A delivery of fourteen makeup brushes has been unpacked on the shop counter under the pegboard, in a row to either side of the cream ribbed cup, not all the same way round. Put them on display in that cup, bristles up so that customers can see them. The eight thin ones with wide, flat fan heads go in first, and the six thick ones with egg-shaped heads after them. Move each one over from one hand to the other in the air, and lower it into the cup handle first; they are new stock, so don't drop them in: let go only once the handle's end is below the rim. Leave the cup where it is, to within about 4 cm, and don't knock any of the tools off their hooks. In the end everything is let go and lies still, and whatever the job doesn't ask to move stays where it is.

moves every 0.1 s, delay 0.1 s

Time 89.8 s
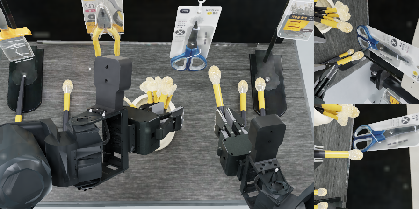C562 R539685343476536590597507523012e605637231 L513665334560555559580459457035e419637247

R484473480517489505490 L517489507489506485500
R489480484513492503490 L517499511492504489500
R493488490508494502490 L514505508494503494500
R496493494505496501490 L511506506496502496500
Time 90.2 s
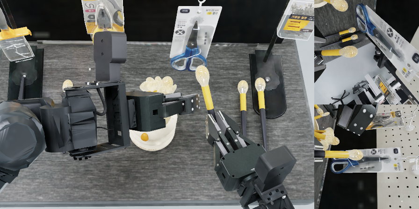C562 R532672335460510591592506539012e607637225 L520659337576548543564435459035e423636253

R499498497 L506503502
R500501498 L502502500
R500502499
R500502499
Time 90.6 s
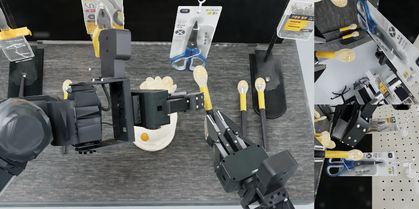C562 R531670333457505590590505542012e607637225 L522660338579547540561432460035e426635255

hold
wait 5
L505503503501500501493
L511506506502500501493
L517508507501500500495
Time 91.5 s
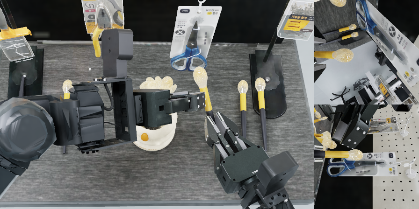C562 R531670333457505590590505543012e607638225 L524661339578547541562433459032e427635255

L519510509
L515508507
L509505504
L503502502500500500470
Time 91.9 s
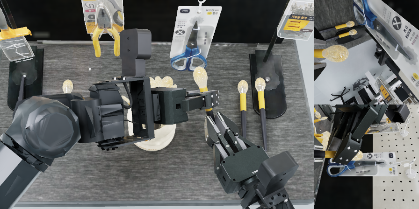C562 R531670333457505590590505543012e607638225 L530664342578547541561433459029e432635258

L501501501500501500470
L500500501500500500482
L500500500500500500487
L500500500501500500487
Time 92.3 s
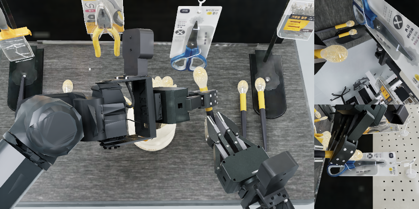C562 R531670333457505590590505543012e607638225 L531665342579547541561433459013e433635259

L500500500501500500487
R500500499500500500515
R500500499500500500515
R500500500500500500512
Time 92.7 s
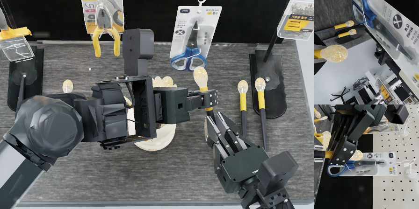C562 R531670333457505590590505543013e607638225 L531665342579546541561433458013e433635258

R500499500
hold
hold
hold
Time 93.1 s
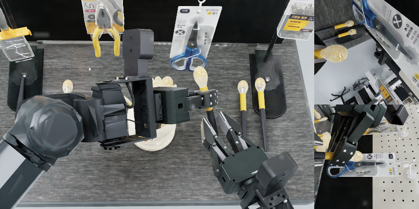C562 R531670333457505590590505543025e607638225 L531665342579546541561433458013e433635258

R504496494
R507492488
R513499489495503499500 L496497500502499502490
R517506494491506498500 L492495501504497504490
R522517504484510496500 L483490502509494508490
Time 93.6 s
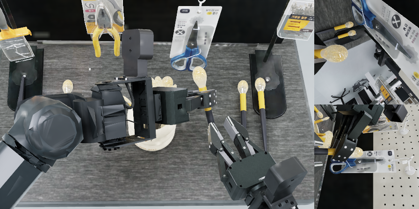C562 R534669330459508591591506541025e611635223 L530665342578547542562434458013e433635258

R526528512478514495500 L475485502514491511490
R528532520477516494500 L469483504518489513490
R528536524476517493500 L467485505520489515490
R525539529477516494500 L468490509519489515490
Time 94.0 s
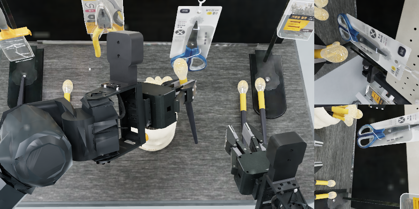C562 R546684334482543589598507517025e612633226 L518659345561547564579458456013e425637252

R522540532480514495500 L470495512517489514490
R518535529484512496500 L475499511514491512490
R513529525488509497500 L481501509511494509490
R508519518493506498500 L487501507507496506490
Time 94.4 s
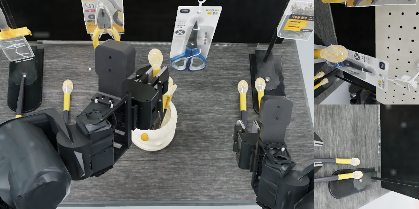C562 R554699343500565576600502498025e604636236 L507656350543540581590482461013e421637249

R505512511495504499500 L491501504504497504490
R502506505497502500500 L496501502502498502490
R501501503
hold
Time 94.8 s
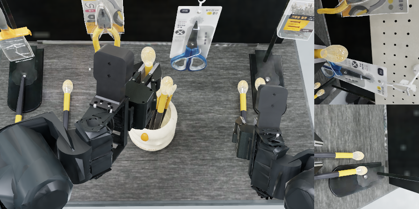C562 R557705348506571570600500492025e598636242 L504656352537537585593491463013e420637248

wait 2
R500502504 L499508500499500500490
R501504508 L499516499498500499490
R501508516 L499528496496500499490
R501511522 L499534495496500499490
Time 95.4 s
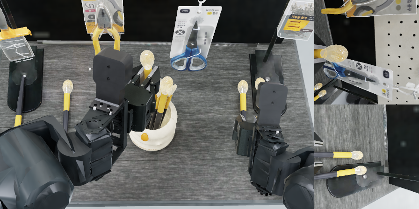C562 R557707350506571570600500492025e596636244 L503661351537538585593489464013e420638247

R501513519 L498536495496501499490
R501514514 L498536495495501499490
R500515506 L498530496496500499490
R499513502 L500524497497500499490
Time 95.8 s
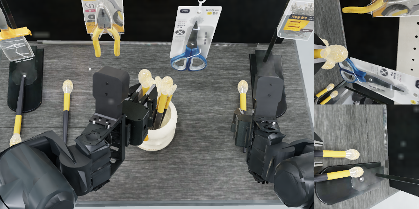C562 R558712356506571570600500492025e591636248 L503674350539542582592486464013e422640244

R499509500 L500517498
R499505500 L500511498
R499502500501499500475 L500504499499500499524
R499500500501499500475 L501502499499500499524
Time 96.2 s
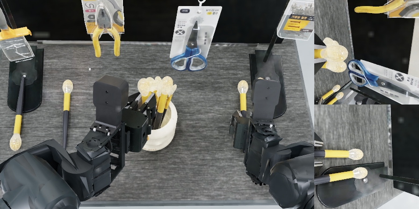C562 R558715357506571570600500492020e588637249 L502680349539543581592484464014e423641243

R500501500500499500485 L500500500500500500520
R501501500500499500489 L499500501500500500506
R501501499500500500489
R501501499500500499489
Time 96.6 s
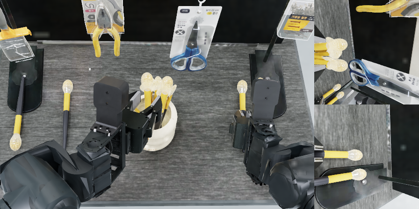C562 R557715357505571571600501493012e588637249 L503680349539543581592484464036e423641243

hold
R500493496 L496497494
R500485493 L493495487
R495472487504497502490 L492492479499501499500
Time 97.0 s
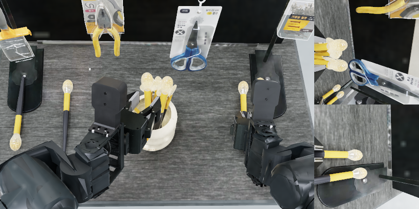C562 R558714356506571570600499493012e591637247 L502679348539543581592484464036e421641242

R489463481508495503490 L493489474497502498500
R481460472515490504490 L504480478492505493500
R472457466521486506490 L515471483487509488500e492495501
R468460464523484506490 L524462492485511484500
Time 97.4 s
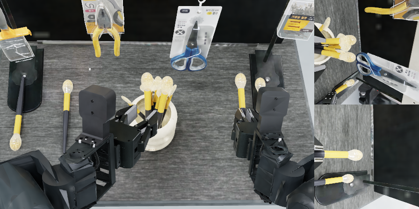C562 R552697348495557582600504503012e601636238 L502674338547548574588473461036e416639239

R466460468524483507490 L528458498484512483500
R468461475522484507490 L528464502485511484500
R471464479521485506490 L526471505487509486500
R476470485518488505490e497506488 L524488507490507490500
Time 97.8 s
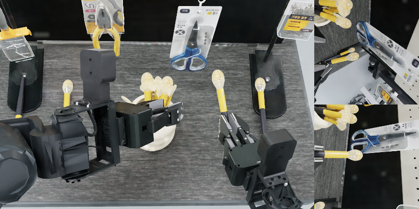C562 R539679337470525592595508529012e608636227 L514661335570550552571444458036e418637247

R482479488513491503490e494506491 L522498511493506492500
R488485493509494503490 L517504508495504495500
R493489497506497502490 L512505506496502498500
R497495499 L506503502
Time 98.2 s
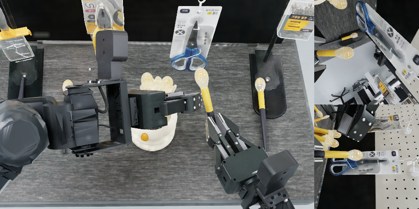C562 R532671333458507590591506542012e607638224 L521660338578547542562433459036e424635254

R498497500 L503501500
hold
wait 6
L505504502501500500492
L510508505501501500492
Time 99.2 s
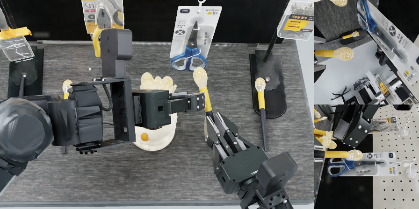C562 R531670333458505590590505542012e606638224 L523661338578547541561432460035e426635255

L516511507500501500494
L518511509
L515508507
L509505505
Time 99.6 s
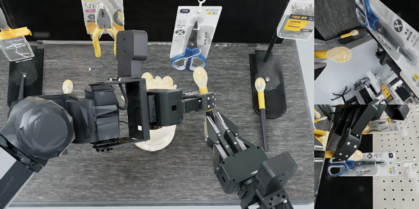C562 R531670333458505590591505542012e606638224 L529665341579547540561432459029e431635258

L504502503501500500471
L501500501501500500471
L500500501500499500482
L500500500500499500487
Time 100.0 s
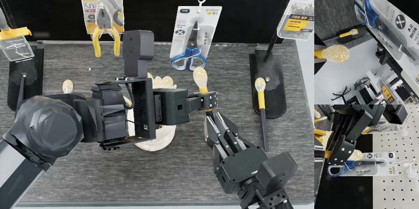C562 R531670333458505590591505542012e606638224 L531666342579547540561433458013e433635259

L499500500500500500487
L499500500500500499487
R500500500500499500515
R500500500500500500515
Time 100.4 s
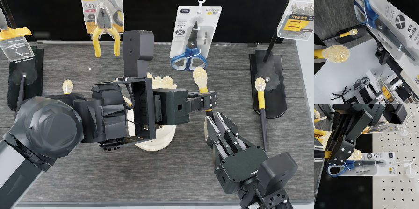C562 R531670333457505590590505542013e606638224 L531665342579546540561432458013e433635258

R500500500500500500512
hold
hold
hold
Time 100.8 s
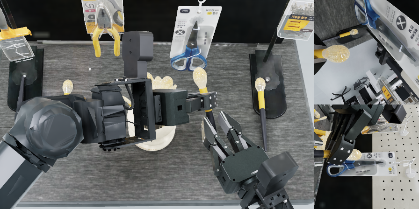C562 R531670333458505590591505542025e606638224 L531666341579546540561432459013e433635258

hold
R503497493
R507493487
R516499488495503499500 L497498501502499502490
R522506493491505497500 L493496501505497504490
R533518503484510495500 L484490501511494509490
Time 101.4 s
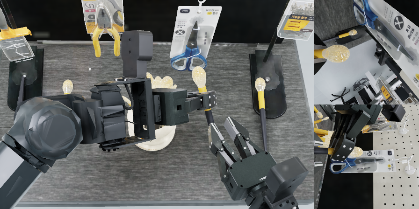C562 R535669330460510591591506540025e611635222 L530665342578547542562434458013e432636257

R541528512478514494500 L478486500514492513490
R544533519476515493500 L474483503518490515490
R545535525476516493500 L471484506520489517490
R541539529478515493500 L472491507519490517490
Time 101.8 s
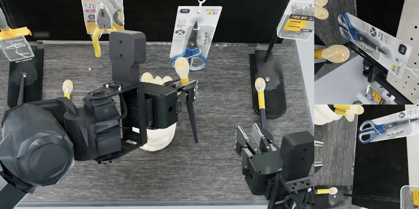C562 R552684334480543588598508519025e615631224 L519659345561548563579458456013e426637253

R536540531481513494500 L474495511518490516490
R527535527485511495500 L479499511515492513490
R522529525488509496500 L484501509512494511490
R512520517492506498500 L489502506508495507490
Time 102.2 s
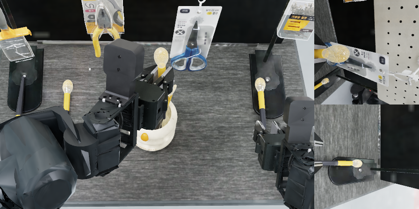C562 R564699342497565576600503501025e610632233 L510656349543541580590485460013e422637250

R509511512496504499500 L494502503504497504490
R504505505 L497503501501499502490
R502502502 L499502500
hold
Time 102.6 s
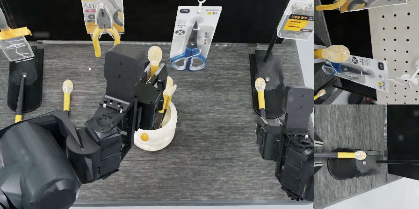C562 R568705347503570571600500495025e605633239 L506656351536538585593494464013e422637250

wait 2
R500502504 L500509499
R500504508 L500516498499500501490
R501508516500499499500 L500529495496500501490
R501512521 L501534495496500500490
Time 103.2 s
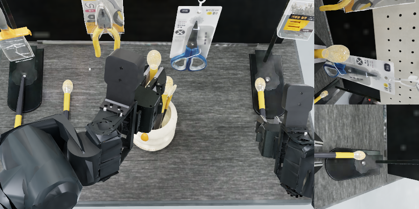C562 R568706349503571571600501495025e604633240 L506659351536538585593494464013e422637249

R501514518 L501537495496500500490
R500515513500499500500 L501537494495500501490
R500515506 L501531495496500501490
R501513502 L501525496497500500490
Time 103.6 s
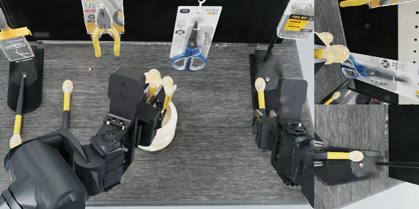C562 R568711355502571571600500497025e598634246 L506673350535543583593493464013e424639247

R500509500 L501517497
R500506500 L501511497
R500502500500500500475 L501505499499500500524
R500500500500500500475 L501503499499500500524
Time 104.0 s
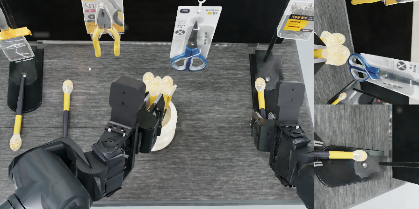C562 R569715356502571570600500497020e595635247 L506680349535545582593492464014e425640246

R500500500500500500485 L501500500500500500520
R500500500500500500488 L500500500500500500506
R500500500500500500488
R500500500500500500488
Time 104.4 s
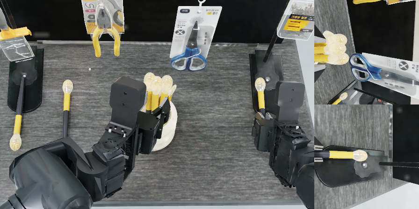C562 R569715356502571570600500497012e596635247 L506680348535546582593492464036e425641246

hold
R500491497 L497497493
R500483494 L494495486
R494471486505498501490 L492492479499501499500
R486465478509495502490 L492488474497502497500
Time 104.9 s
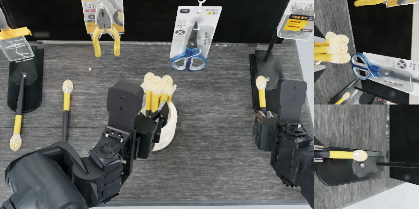C562 R568710355501570571600501498012e599634244 L505678345536546581593491464036e422640244

R473464469514491504490 L501479478491505491500
R465462465519488505490 L510471484486508485500e490495500
R458464464521485507490 L517463494485510482500e498494510
R455465466522485507490 L519462499483511481500
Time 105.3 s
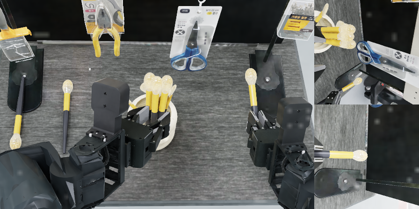C562 R556692345486550586599506512012e609634232 L508671335551552569586470458036e417638242

R457466472522486506490e498509476 L521467503484510482500
R457468476521486506490 L520472507486509483500
R466474482517489506490 L520487508489507487500
R473480486514491505490 L518498512492504491500
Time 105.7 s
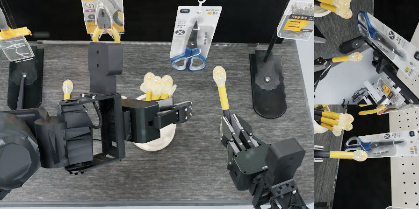C562 R538676335465518592594506535012e609636224 L517659335573549547568440457036e420636250

R483488491509494503490 L515504509494503495500
R489494494505497502490 L511506506497502497500
R495497497 L506503503
R498501498 L502502500
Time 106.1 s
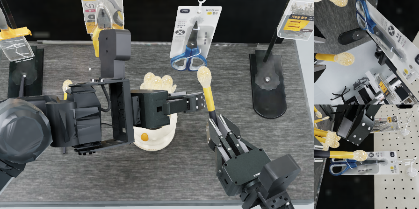C562 R532671332457505590590506542012e607638223 L522660338579547541561432459036e425635255

hold
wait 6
L506502502500500501492
L512503503501500501492
L518506505501501501494
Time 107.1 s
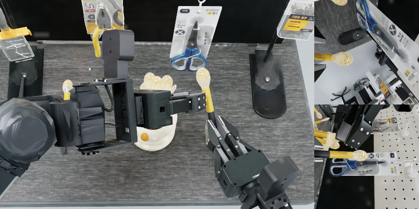C562 R532671332457505590590506542012e606639222 L523661338578547541562433459034e426635255

L520509507
L516507507
L510504504
L504502502500500500471
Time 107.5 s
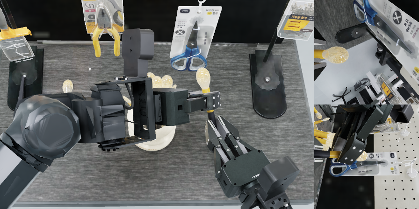C562 R532671332457505590590506542012e606639222 L531664341578547541562434458029e432635258

L501501501501500500471
L500501500500500500482
L500500500500500500487
L500500500500500500487
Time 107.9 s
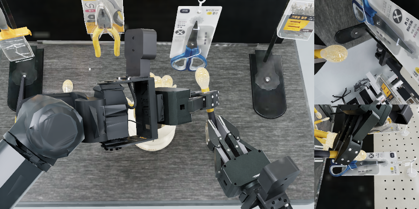C562 R532671332457505590590506542012e606639222 L531664341578547541562434458013e433635259

L500500500500500500487
R499500500500500499514
R499500500500500499514
R500499500500500500512
R501498501
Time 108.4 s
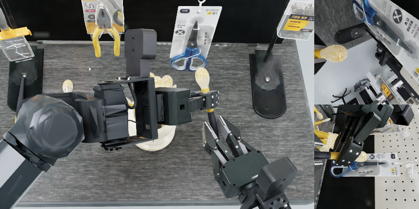C562 R531672332457506590590505543023e606639222 L531664341578547541562434458013e433635259

R501499501
hold
hold
R503497497500500500512
R504495493500500500512
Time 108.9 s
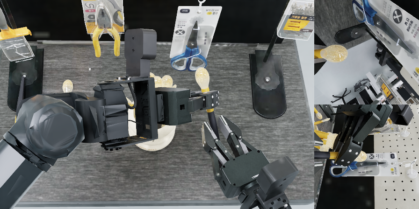C562 R531671332457505590590505543025e606639222 L531664341578547541562434458013e433635259

R507494489498500500508 L497498500502499502490
R508494487497499499500 L494496500505497504490
R510494492492498497500 L485491501510494509490
R512496497487497496500 L478487501514492513490
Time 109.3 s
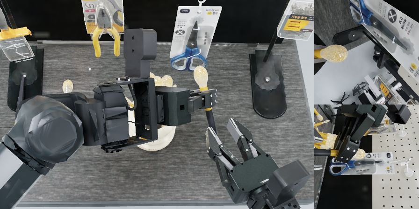C562 R534669328457509590590506543036e612634221 L529663342574549546567440456013e431635257

R514492503484495496500 L475485504518491516490
R514492507481494495500 L473488505520490517490
R513490510483495494500 L474493508520490517490
R511489510485495495500 L475497511518490517490
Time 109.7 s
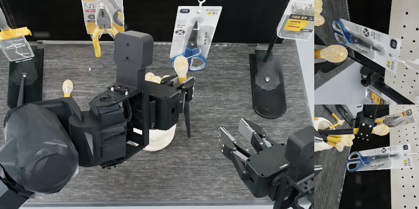C562 R540669328453535581588513546036e622624224 L518657345554548570584470456013e425636253

R509492508487496496500 L480500511514492514490
R508492508490497497500 L484501510512494511490
R504495506494498498500 L489502507508496508490
R504497505497499499500 L493502504505497505490
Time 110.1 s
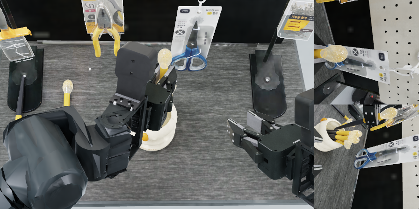C562 R543667330451551571586517547036e625618229 L510656350537541583592494462013e423636252

R502500502 L496501503502499502490
L499501501
L499501500
hold
